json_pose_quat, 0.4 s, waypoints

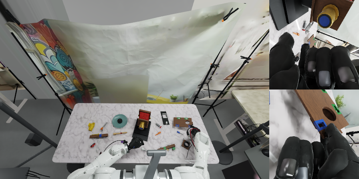R 515 -568 104, 100 2 1, -2 34 94, 4, tips 28 -147 200, 33 -143 182, 12 -122 113, 25 -126 115, 25 -115 98. L 348 18 157, 54 -26 -80, 26 -86 45, 30, tips -16 147 192, -5 177 195, -9 130 109, -4 127 98, 8 126 85. Camera -88 66 1320, 69 -1 -73, -1 -100 1
{"right": {"position": [0.515, -0.568, 0.104], "rotation": [0.576, 0.397, 0.582, 0.414], "gripper": 0.004, "thumb": [0.028, -0.147, 0.200], "index": [0.033, -0.143, 0.182], "middle": [0.012, -0.122, 0.113], "ring": [0.025, -0.126, 0.115], "little": [0.025, -0.115, 0.098]}, "left": {"position": [0.348, 0.018, 0.157], "rotation": [0.190, 0.930, 0.191, 0.250], "gripper": 0.030, "thumb": [-0.016, 0.147, 0.192], "index": [-0.005, 0.177, 0.195], "middle": [-0.009, 0.130, 0.109], "ring": [-0.004, 0.127, 0.098], "little": [0.008, 0.126, 0.085]}}

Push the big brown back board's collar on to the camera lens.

{"right": {"position": [0.471, -0.430, 0.164], "rotation": [0.600, 0.164, 0.648, 0.439], "gripper": 0.000, "thumb": [0.028, -0.148, 0.200]}, "left": {"thumb": [-0.016, 0.146, 0.192]}}
